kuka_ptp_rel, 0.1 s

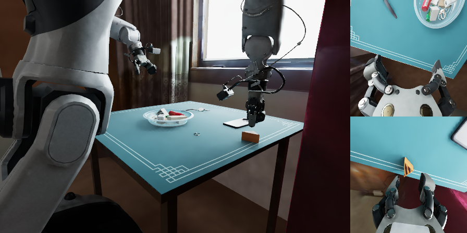R joints 14 -58 -63 -75 -52 -35 6, 430 -316 66, 1 0 -100, 94 34 1, 53. L joints 18 -16 -4 -92 35 -47 -26, 399 325 202, 15 -45 -88, -95 -32 0, 120. Camera -192 -656 259, 61 75 -25, 78 -63 0

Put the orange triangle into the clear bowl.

R: PTP_REL {A1 -1.82, A2 -0.60, A3 0.22, A4 1.99, A5 -0.14, A6 0.38, A7 -1.04}
R: GRIP(54.0)
L: GRIP(120.6)
